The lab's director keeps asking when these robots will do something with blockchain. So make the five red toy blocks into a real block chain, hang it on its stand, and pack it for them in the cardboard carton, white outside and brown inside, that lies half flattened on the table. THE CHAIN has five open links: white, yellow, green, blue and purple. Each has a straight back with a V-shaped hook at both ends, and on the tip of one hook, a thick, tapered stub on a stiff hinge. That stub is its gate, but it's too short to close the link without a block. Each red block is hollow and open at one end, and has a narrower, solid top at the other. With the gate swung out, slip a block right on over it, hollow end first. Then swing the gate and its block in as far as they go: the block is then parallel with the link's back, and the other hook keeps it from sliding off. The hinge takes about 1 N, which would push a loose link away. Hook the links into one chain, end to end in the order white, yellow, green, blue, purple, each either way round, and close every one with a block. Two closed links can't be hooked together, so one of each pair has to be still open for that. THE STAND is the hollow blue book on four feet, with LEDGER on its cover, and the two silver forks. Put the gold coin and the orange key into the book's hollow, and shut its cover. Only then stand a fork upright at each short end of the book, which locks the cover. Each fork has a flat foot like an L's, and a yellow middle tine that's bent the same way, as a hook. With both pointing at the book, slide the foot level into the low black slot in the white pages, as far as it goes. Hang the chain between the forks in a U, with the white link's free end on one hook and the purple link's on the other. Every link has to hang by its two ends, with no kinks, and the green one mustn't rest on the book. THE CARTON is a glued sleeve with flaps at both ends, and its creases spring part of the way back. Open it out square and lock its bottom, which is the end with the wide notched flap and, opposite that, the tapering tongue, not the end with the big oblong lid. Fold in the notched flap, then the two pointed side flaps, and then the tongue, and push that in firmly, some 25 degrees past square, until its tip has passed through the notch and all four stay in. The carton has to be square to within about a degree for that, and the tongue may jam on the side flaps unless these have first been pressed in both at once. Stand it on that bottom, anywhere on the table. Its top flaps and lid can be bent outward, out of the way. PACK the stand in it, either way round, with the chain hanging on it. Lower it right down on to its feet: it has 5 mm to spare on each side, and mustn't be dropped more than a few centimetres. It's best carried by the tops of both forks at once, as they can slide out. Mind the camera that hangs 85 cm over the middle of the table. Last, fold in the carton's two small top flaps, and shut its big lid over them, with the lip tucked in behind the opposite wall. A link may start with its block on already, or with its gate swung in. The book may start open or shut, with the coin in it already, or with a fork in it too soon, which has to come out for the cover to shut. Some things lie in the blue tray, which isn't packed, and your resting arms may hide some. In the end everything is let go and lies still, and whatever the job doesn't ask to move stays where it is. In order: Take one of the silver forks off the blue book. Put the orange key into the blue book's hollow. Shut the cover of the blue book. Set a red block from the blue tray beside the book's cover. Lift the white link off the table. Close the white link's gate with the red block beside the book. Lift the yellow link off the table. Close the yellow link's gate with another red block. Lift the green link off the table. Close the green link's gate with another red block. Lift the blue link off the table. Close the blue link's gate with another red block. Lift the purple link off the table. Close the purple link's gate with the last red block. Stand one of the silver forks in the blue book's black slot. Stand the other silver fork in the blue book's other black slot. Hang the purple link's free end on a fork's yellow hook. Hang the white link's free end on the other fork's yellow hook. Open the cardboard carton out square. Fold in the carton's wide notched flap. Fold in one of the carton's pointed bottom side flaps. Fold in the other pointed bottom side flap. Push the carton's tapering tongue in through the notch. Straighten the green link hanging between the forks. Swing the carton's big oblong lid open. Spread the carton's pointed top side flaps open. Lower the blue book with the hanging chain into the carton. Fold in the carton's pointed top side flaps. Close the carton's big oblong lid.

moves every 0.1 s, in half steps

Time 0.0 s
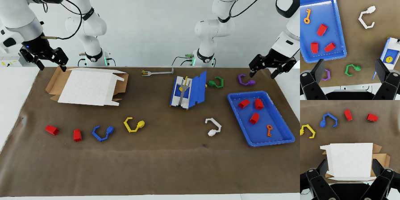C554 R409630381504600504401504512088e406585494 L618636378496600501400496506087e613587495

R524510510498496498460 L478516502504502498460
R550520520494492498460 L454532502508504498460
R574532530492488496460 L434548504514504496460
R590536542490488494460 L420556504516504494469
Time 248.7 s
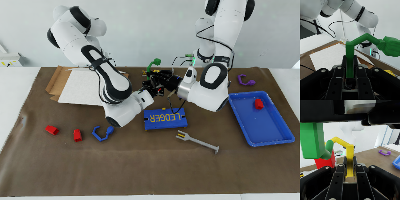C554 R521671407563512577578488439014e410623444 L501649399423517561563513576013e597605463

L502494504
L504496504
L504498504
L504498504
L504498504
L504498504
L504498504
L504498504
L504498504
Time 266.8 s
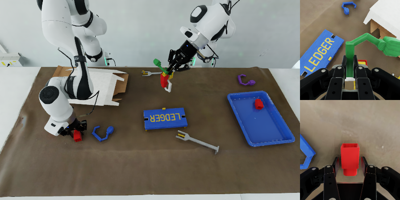C554 R411718353500600500404500471048e407602461 L525657406440574471445488583013e609586531

R500496494
R500496496
R500496496
R500496496
R500496496
R500498498
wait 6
R500498500502500500460
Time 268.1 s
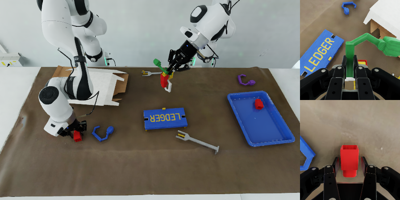C554 R411718352500600500404500471048e407602461 L525657406440574471445488583013e609586531

R500498500502500500460
R500498502502500500460
R500500502502500500469
R500500504502500500469
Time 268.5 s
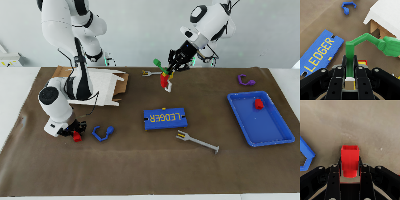C554 R411718352500600500404500471032e407603461 L525657406440574471445488583013e609586531

R500500504502500500469
hold
hold
hold
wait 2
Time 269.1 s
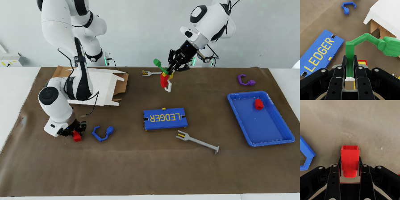C554 R411718352500600500404500471032e407603461 L525657406440574471445488583013e609586531

hold
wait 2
R500484500
R500468500
R502436502
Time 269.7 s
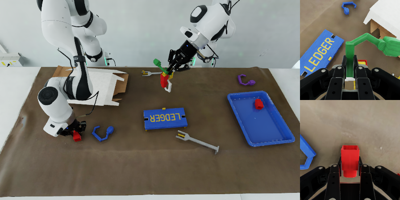C554 R411716352500600501404500471032e407602461 L525657406440574471445488583013e609586531

R506408506
R520382524500498494490
R534368540502498490490
R556368564504496484490
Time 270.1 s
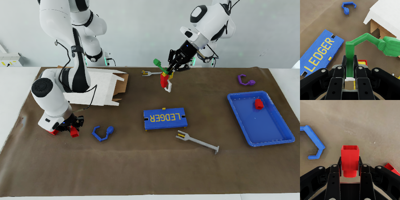C554 R412702353500600503404500471032e407599465 L525657406440574471445488583013e609586531

R576374580506496478490
R590382592506494474490
R594390602508494472490
R596398608508492472490
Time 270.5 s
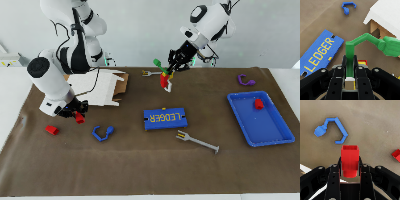C554 R423684363508599507405510471032e408593475 L525657406440574471445488583013e609586531

R594400612508490470490
R594400612506490470490
R594400612506490470490
R594400610506492470490
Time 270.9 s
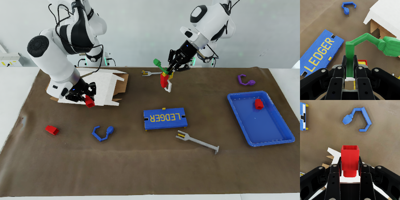C554 R436669376519597513408522469032e409588485 L525657406440574471445488583013e609586531

R596402610506492470490
R598410612506492470490
R598418614506492470490
R592438608506494472490
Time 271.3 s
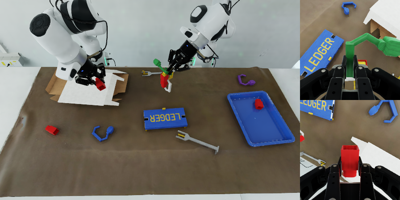C554 R449655390529594519412534467032e410585494 L525657406440574471445488583013e609586531

R586454600504496474490
R580466594504498476490
R560480572502500482490
R560482574502500482490
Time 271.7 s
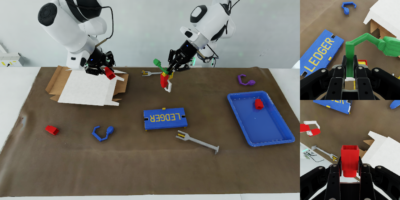C554 R459650400535591522416541466032e410584501 L525657406440574471445488583013e609586531

R564482578502500480490
R574480586504500478490
R558482574502500482490
R560482576502502482490
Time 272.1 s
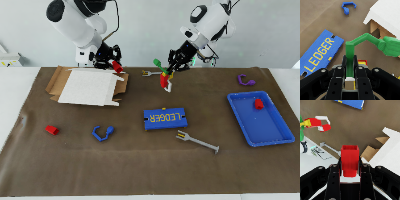C554 R467648408540588525419547465032e410583506 L525657406440574471445488583013e609586531

R564480578502502480490
R572478586504502480490
R556482572502502482490
R558482574502502482490
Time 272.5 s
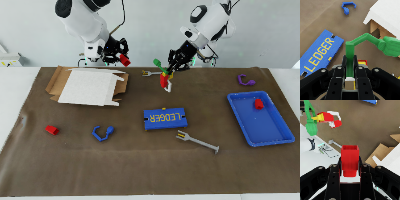C554 R476645416545585528422552466032e410583511 L525657406440574471445488583013e609586531

R562482576502502480490
R572482584504502478490
R556486568502502482490
R560494564502502482490
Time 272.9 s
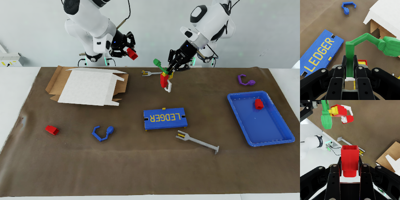C554 R484643425549581531426558466032e410583515 L525657406440574471445488583013e609586531

R570498560502502480490
R574502556502504478490
R578518542502504478490
R572528528500504480490
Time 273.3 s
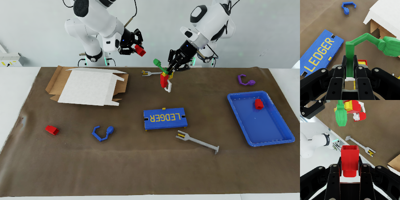C554 R494643431554577534430564467032e410583517 L525657406440574471445488583013e609586531

R566532518500504480490
R556530510500504482490
R548528504500504482490
R542524498500502484490
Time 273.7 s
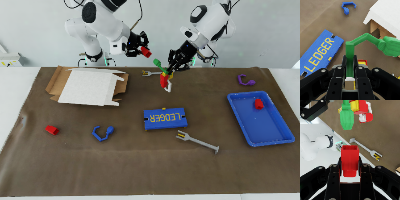C554 R501647433557574535432567469032e411583516 L525657406440574471445488583013e609586531

R538522496498502484490
R534520496498500486490
R532518496498500486490
R532516498498502486490
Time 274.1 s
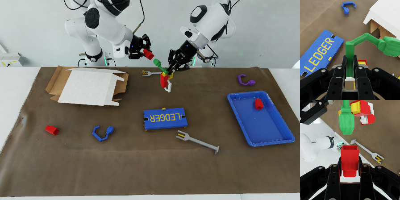C554 R503650432558573536434568469032e412583514 L525657406440574471445488583013e609586531

R532514496498502486490
R530512496498502486490
R524510498498502486490
R520506498496502486490
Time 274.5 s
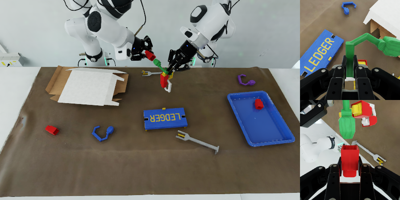C554 R506651432559572536435569469032e412583513 L525657406440574471445488583013e609586531

R518504500496502488490
R516502500496502488490
R516502500496502490490
R514502500496502490490
R514502500496502490490
R514502500496502490490
R514502500496502488490
R514502500496502488490
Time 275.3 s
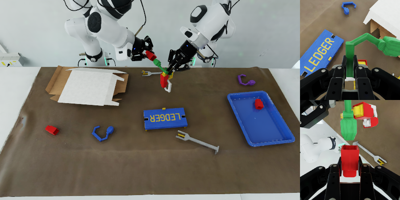C554 R506651432560571536436570469032e412583512 L525657406440574471445488583013e609586531

R510504502498502492490
R508504502498502492490
R508502502498502494490
R508502502498502494490
R508502502498502494490
R508502500498502494490
R506502500498502494490
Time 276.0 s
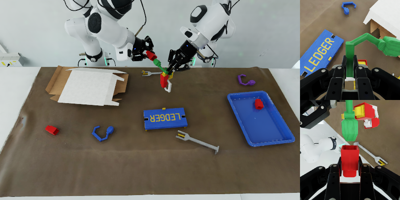C554 R507651432561571536436571469032e412583512 L525657406440574471445488583013e609586531

R504504500498502494490
R504502502498502494490
R504502502498502494490
hold
